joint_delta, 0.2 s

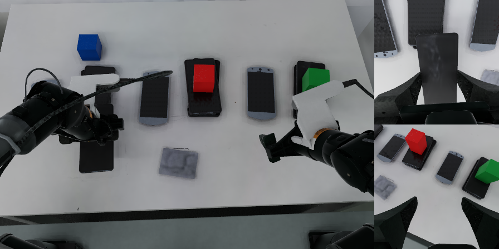R joints 25 61 -30 -6 31 7, 229 -199 115, 52 20 -83, 37 -93 1, 93. L joints -23 83 -47 1 48 -26, 250 201 72, 14 1 -99, 6 -100 0, 73. Camera -13 11 728, 40 -2 -92, -2 -100 1

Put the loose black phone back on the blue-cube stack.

R500500500500500500501 L552569411488522570495
